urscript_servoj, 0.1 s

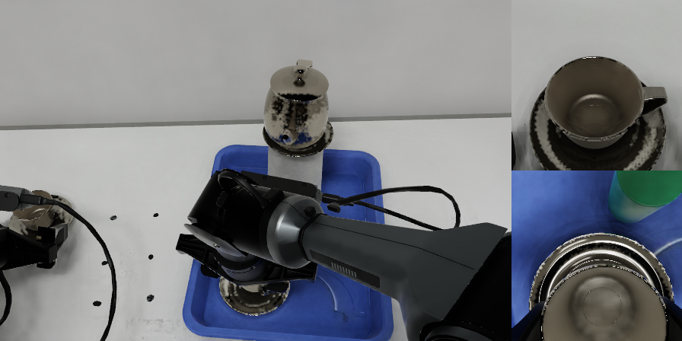R joints 49 134 -102 -23 55 75, 376 12 45, 33 -9 -94, -28 -96 0, 55. L joints 14 121 -48 33 -39 -14, 464 332 33, 81 -16 -57, -20 -98 1, 99. Camera 13 -1 620, 68 1 -73, -1 -100 -3
servoj([0.8479, 2.3418, -1.7788, -0.4038, 0.9636, 1.3145]) # right
rq_move(116) # right
servoj([0.2417, 2.1155, -0.8357, 0.5807, -0.6743, -0.2429]) # left
rq_move(1) # left

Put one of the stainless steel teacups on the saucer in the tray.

servoj([0.8458, 2.3528, -1.7602, -0.4124, 0.9300, 1.3293]) # right
rq_move(148) # right
servoj([0.2226, 2.1926, -0.9288, 0.5641, -0.6572, -0.2426]) # left
rq_move(0) # left
